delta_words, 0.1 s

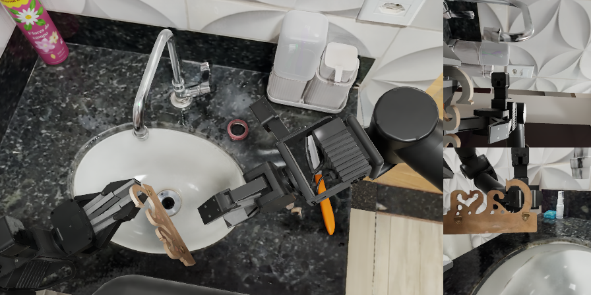R -12 607 121, -84 37 -39, 35 93 12, 88. L -137 609 162, 83 -17 53, 53 -6 -85, 16. Camera 753, 0 93 36, 100 0 0

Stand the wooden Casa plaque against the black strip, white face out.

R right 26 up 1 away 26 tipaway 1 cw 6 tipright 1 open 1 L left 8 down 4 away 11 ccw 3 tipleft 2 close 14
